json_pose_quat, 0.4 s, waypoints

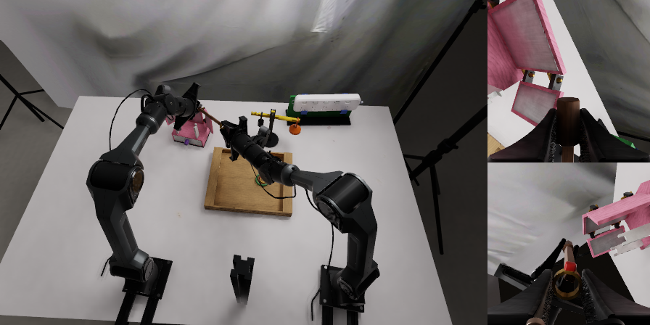R 430 80 218, 75 65 -11, -31 20 -93, 23. L 518 187 210, 65 -26 -71, 58 -44 69, 17. Camera -119 -6 930, 51 2 -86, 5 -100 0
{"right": {"position": [0.430, 0.080, 0.218], "rotation": [0.646, -0.612, 0.425, -0.166], "gripper": 0.023}, "left": {"position": [0.518, 0.187, 0.210], "rotation": [0.292, 0.813, 0.442, 0.242], "gripper": 0.017}}

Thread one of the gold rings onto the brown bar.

{"right": {"position": [0.438, 0.090, 0.217], "rotation": [0.646, -0.611, 0.426, -0.167], "gripper": 0.000}, "left": {"position": [0.519, 0.187, 0.210], "gripper": 0.000}}
